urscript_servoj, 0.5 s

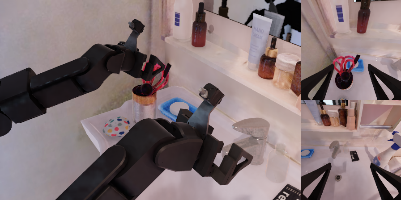R joints -2 6 -3 -119 -5 -1 55, 443 -239 233, 92 -3 -39, -2 -100 3, 99. L joints 20 -7 -26 96 -3 35 -49, 541 164 213, 91 18 -36, 19 -98 -3, 85. Camera 52 -587 636, 47 71 -52, 84 -55 0
servoj([-0.0422, 0.1045, -0.0472, -2.0726, -0.0853, -0.0094, 0.9515]) # right
rq_move(2) # right
servoj([0.3455, -0.1155, -0.4553, 1.6798, -0.0505, 0.6162, -0.8494]) # left
rq_move(38) # left

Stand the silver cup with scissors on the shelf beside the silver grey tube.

servoj([-0.0470, 0.1031, -0.0455, -2.0752, -0.0831, -0.0104, 0.9588]) # right
servoj([0.1675, -0.0339, -0.4412, 1.6109, -0.0766, 0.7348, -0.5768]) # left
rq_move(4) # left
